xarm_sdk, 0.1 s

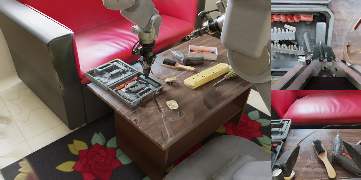R 423 -209 190, 81 13 -58, 16 -99 1, 88. L 459 11 30, 0 0 -100, 8 -100 0, 4. Camera -305 683 705, 63 -50 -59, -62 -79 0
right.set_servo_cartesian([423.3, -208.7, 190.5, 178.9, -54.6, 10.2])
right.set_gripper_position(850)
left.set_servo_cartesian([458.9, 11.5, 30.0, 180.0, -0.1, 4.4])
left.set_gripper_position(37)

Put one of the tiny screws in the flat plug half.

left.set_servo_cartesian([458.1, 12.3, 40.0, 180.1, 0.0, 4.4])
left.set_gripper_position(7)
